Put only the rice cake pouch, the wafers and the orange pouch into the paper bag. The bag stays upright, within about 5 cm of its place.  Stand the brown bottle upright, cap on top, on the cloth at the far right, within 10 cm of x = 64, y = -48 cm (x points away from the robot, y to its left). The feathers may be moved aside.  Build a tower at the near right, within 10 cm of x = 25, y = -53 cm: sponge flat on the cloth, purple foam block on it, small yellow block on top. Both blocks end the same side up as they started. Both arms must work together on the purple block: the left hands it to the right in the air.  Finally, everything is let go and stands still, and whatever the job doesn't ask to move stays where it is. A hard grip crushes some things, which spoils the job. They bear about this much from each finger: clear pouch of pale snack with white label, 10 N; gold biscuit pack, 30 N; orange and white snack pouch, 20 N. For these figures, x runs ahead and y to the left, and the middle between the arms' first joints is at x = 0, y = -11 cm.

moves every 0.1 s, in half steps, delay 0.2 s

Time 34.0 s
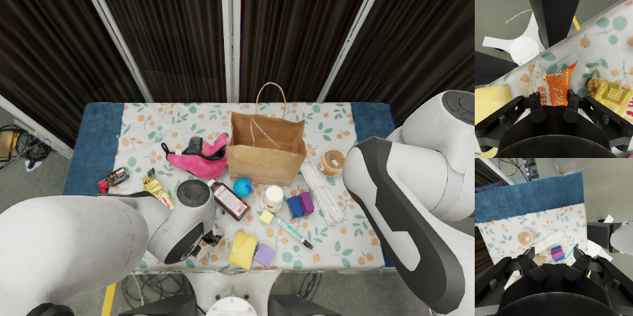C567 R577662301501600499483499401085e550552195 L468719276491598485413500550051e441559237

L498496496
L500496497
L500496497
L500496497
L500496497
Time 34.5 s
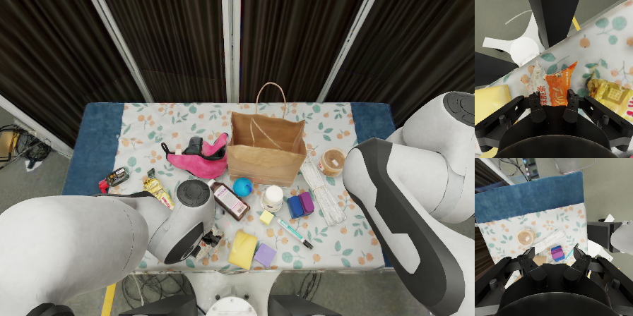C567 R577662301500600500483500402085e549553194 L467719276491598484414500550051e441559237

L499496499
L499496499
L499496499
L497496500
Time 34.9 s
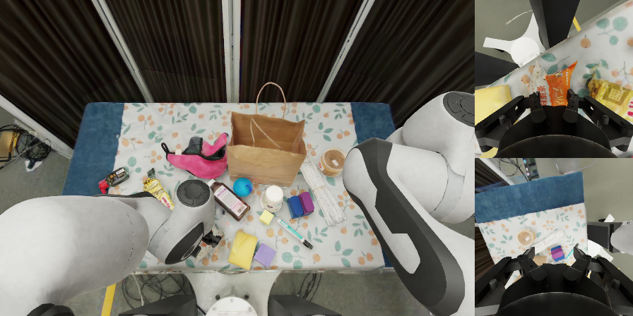C567 R576662301500600500483500401085e549553194 L468719276491598484414501550051e441559236

L499496501
hold
hold
hold
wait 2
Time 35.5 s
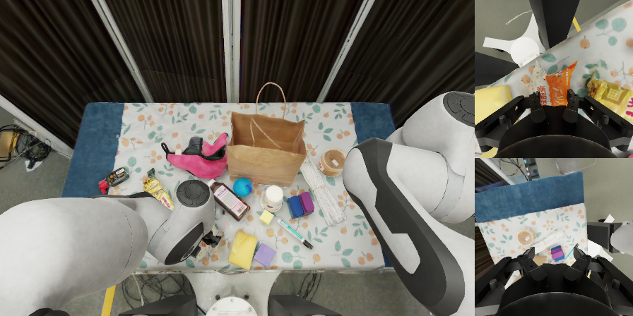C567 R576662301500600500483500401085e549553194 L468718276491598484414500550051e441558235

hold
L507468507500498500500
L515434514
L531398529504496498500
L543374545507494498500
L552360556508492497500
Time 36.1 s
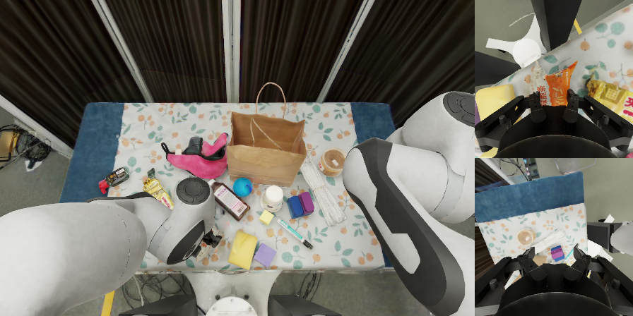C567 R576662301500600500483500401085e549553194 L469714276492598483413501549051e440557231

L559358560508490497500
L566362561508490497500
L573366560507488496500
L577372558507484496500
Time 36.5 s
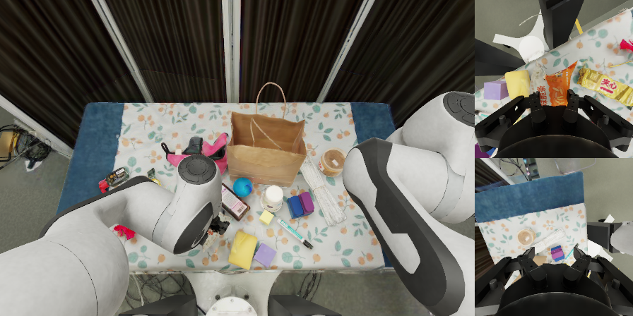C567 R576662301500600500483500401085e549553194 L475694283494599486411501546051e437553216

L580374558507482496500
L581378562507478496500
L582380565507476496500
L585386573507474496500
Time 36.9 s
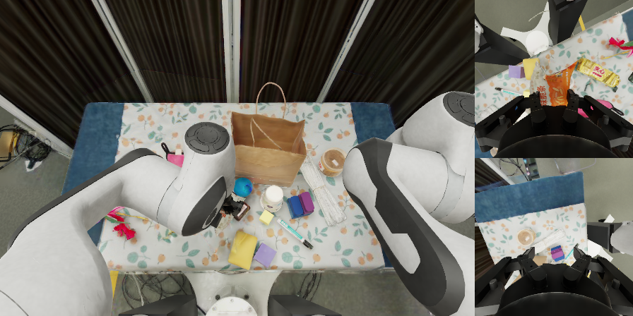C567 R576662301500600500483500401085e549553194 L485674291497599490409502541051e436552207

L586392580507474496500
L590406594505472494500
L592424610504472496500
L592450630503472497500
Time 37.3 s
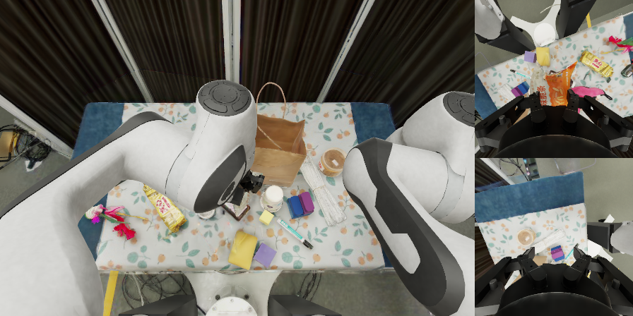C567 R576662301500600500483500401085e549553194 L496654300501600495405503532051e436552207

L592474648501472499500
L585498661501474501500
L582514667503476503500
L572536654502480504500
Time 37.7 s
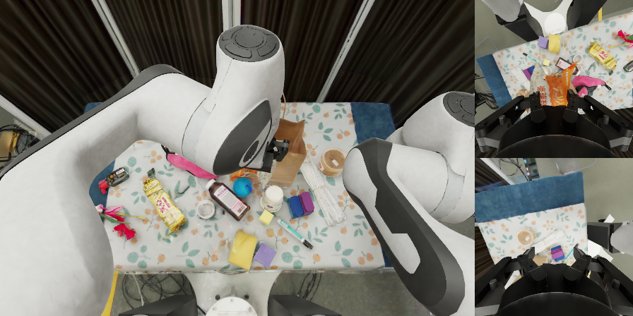C567 R576662301500600500483500401085e549553194 L509641313507600500402507521051e439553215

L563552638502482504500
L543550600500486506500
L525542570502490507500
L510530548502492507500
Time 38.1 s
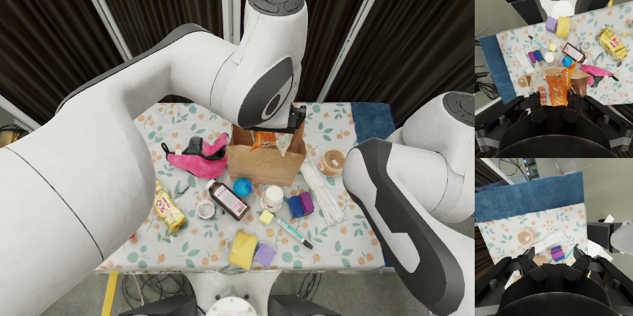C567 R576662301500600499483499401085e549553195 L518642330509600501401508514051e443558232

L500520535503492508500
L497516530503492508500
L497518530503492508500
L498520528502494507500
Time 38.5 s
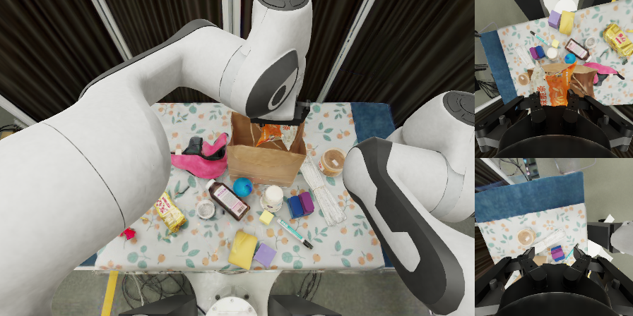C567 R577662301500600499483500401085e549553195 L521644334509600500401509513051e445560238

L501520523500496506500
L502516515
L503508508
L500498503
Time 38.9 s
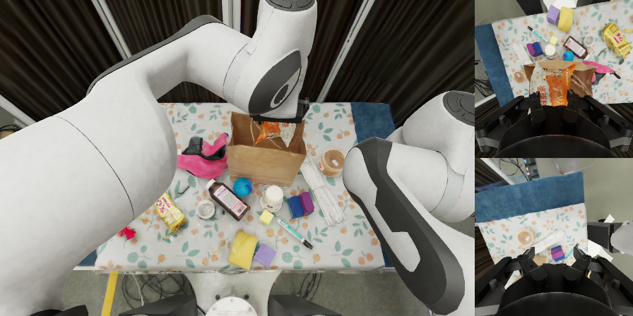C567 R577662301500600499483500401085e549553195 L520646337505600501401505510051e446562240

L497492497
L496492496
L497494494
L496496493
